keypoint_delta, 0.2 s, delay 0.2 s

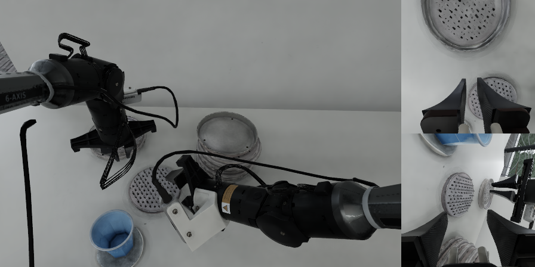R -27 415 253, -66 56 49, -45 -83 33, 65. L -166 419 344, -6 99 14, 92 0 39, 16. Camera 496, 2 71 70, 100 -3 0

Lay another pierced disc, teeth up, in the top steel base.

R498502500495498503495487503 L500500500504501501496500498
